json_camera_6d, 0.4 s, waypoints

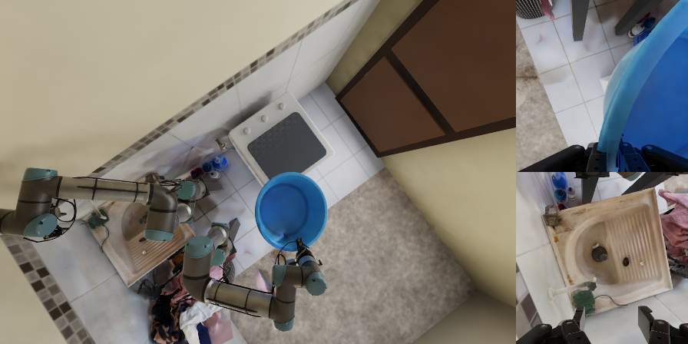R -859 221 892, -12 26 96, 36 91 -20, 62. L 208 364 1025, 0 -13 99, -27 -95 -13, 10. Camera 1495, 1 -6 -100
{"right": {"position": [-0.859, 0.221, 0.892], "rotation": [0.925, -0.319, 0.206, 0.359, 0.911, -0.203], "gripper": 0.062}, "left": {"position": [0.208, 0.364, 1.025], "rotation": [-0.963, 0.268, 0.035, -0.270, -0.954, -0.130], "gripper": 0.010}}

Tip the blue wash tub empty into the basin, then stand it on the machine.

{"right": {"position": [-0.859, 0.221, 0.892], "rotation": [0.925, -0.320, 0.205, 0.360, 0.911, -0.203], "gripper": 0.062}, "left": {"position": [0.261, 0.200, 1.111], "rotation": [-0.875, 0.478, 0.080, -0.484, -0.857, -0.178], "gripper": 0.000}}
